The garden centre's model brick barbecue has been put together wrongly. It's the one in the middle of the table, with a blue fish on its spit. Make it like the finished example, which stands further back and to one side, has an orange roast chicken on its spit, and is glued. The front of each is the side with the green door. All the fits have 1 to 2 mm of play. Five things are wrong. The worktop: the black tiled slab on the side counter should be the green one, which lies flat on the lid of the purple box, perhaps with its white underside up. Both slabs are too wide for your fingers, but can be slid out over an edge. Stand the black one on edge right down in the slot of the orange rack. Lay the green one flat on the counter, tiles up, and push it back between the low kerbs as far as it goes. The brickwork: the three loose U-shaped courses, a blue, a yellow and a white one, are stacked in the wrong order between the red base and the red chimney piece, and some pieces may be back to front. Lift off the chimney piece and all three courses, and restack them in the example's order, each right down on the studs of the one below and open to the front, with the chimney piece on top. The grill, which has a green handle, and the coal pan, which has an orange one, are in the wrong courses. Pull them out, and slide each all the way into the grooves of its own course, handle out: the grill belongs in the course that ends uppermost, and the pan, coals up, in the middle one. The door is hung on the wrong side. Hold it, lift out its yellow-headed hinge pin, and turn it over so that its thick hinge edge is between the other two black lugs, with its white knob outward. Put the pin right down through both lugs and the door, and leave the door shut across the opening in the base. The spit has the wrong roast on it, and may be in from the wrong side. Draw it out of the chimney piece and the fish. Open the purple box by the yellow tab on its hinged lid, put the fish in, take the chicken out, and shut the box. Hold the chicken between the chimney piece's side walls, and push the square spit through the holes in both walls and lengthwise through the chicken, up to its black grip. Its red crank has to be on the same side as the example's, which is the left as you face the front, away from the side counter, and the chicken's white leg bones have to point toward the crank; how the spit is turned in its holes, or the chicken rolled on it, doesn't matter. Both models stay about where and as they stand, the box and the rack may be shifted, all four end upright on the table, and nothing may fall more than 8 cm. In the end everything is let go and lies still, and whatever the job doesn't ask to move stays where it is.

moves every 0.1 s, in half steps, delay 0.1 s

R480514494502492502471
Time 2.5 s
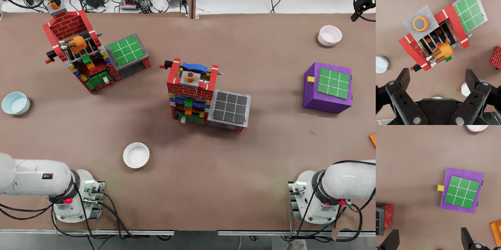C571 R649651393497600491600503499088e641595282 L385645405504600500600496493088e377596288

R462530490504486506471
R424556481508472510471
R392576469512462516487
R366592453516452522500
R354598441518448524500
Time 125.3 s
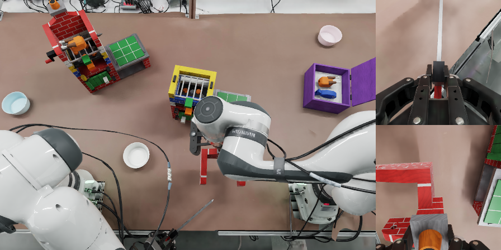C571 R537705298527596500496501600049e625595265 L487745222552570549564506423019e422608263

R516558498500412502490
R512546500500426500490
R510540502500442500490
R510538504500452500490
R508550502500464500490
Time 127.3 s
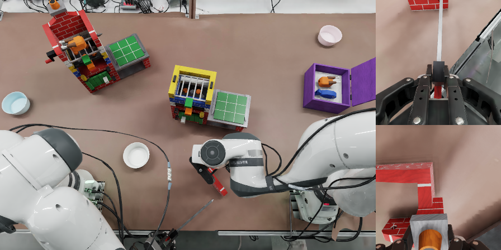C571 R537736296521597515436502577049e616598274 L487745222552570549564506423019e422608263

R514500510
R514500510
R512500510
R512500508
R512500506
R512500506
R512500506
R510500504
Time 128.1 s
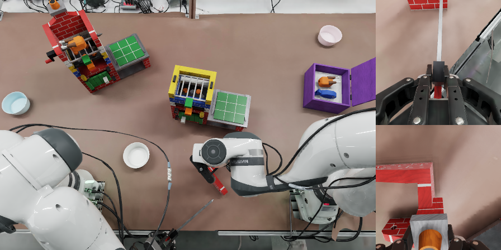C571 R538736297520597516436501577049e616598274 L487745222552570549564506423019e422608263

R508500502
R504500500
hold
hold
hold
R500500498500500500524 L508512508500498498490
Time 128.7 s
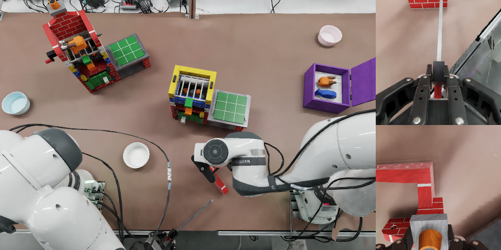C571 R539736298520597516437500577049e617597273 L487745222552570549564506423019e422608263

R500500498500500500524 L514524514502498494490
R500500498500500500524 L520536520502498492490
R498500498500500500519 L524550522502498490490
R492496498500500502505 L522556516500498492490
R490494498 L518558510
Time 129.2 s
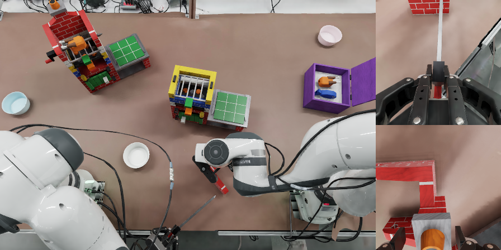C571 R540737297521596516437501577073e617597273 L490746226554567551565506424019e423609263

R490494498 L518554506
R490494498 L520546502
R490496498 L522540500
R492496496 L520536496
R490478492 L516534494
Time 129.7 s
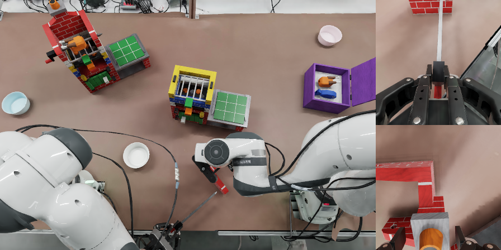C571 R539737298520597517436500577073e618597272 L492750229554567552565506425019e427612264

R486458488 L512532490
R486442484 L510532490
R490432480 L508530490
R496438478 L508530490
R500448478496502496500 L504530490
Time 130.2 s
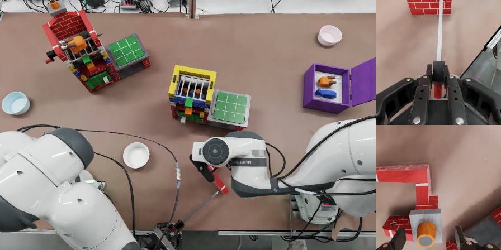C571 R536728298518597518436498577073e620596269 L494751229555566551565504424019e428613264

R502462478494502494500 L500526492
R504474478494502494500 L500516494
R502484480492504494500 L500506498
R502490480492504494500
R492496480482506494500 L502490502
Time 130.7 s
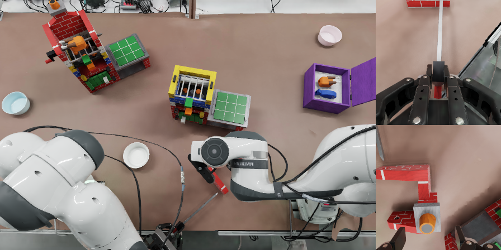C571 R535723297518596519435497576073e622596266 L494755228554568551566504425019e432616264

R484502482474508492500 L500490502
R462512484456514490500 L500490502
R440522490442520486500 L498490504
R424534493432522486500 L498490504
R414542495426522487500 L498490504
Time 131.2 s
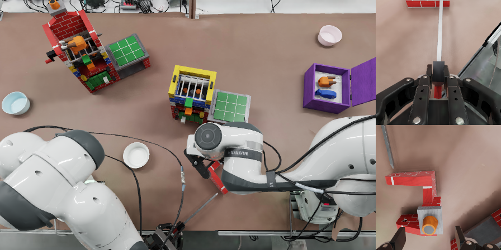C571 R531720296521598504439510579073e619597271 L494755228554568551566504425019e432616264

R420546493432520488500 L498490504
R428542489438518490500 L498492504
R440532482448516492500 L496494502
R452522478456512494500 L494496502
R462514478466510494500 L494500502
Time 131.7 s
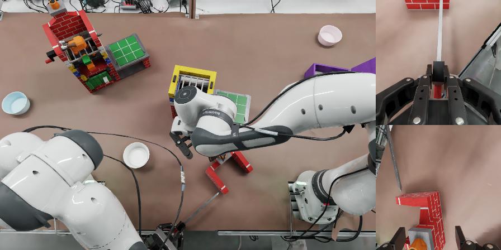C571 R520726298523593471448537577073e606605291 L495754228554567551566504425019e431615264

R470508480470508496500 L494500500
R478508482474506496500 L496502500
R484508484478506496500
R488508486480506496500
R492508484482504496500
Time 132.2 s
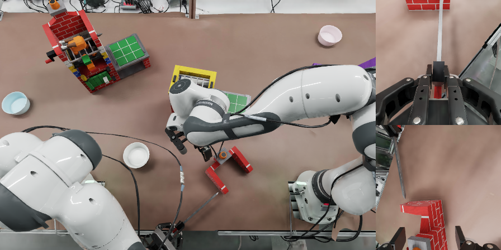C571 R516726297522590462450544575073e603609296 L494754228555567551565504424019e431615264

R494508484484504496500
R494510484484504496500
R494510484486504496500
R494510490488504496500
R494508494490502498500
